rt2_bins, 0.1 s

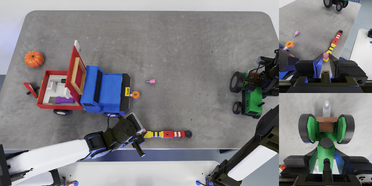R 328 -480 105, -1 1 -100, -25 -97 0, 46. L 183 -26 80, 35 -61 -72, -87 -49 0, 18. Camera 9 -5 835, 41 -1 -91, -1 -100 1

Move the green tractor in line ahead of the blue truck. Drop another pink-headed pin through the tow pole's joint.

0 128 128 127 128 128 128 255 128 128 128 128 128 129 255
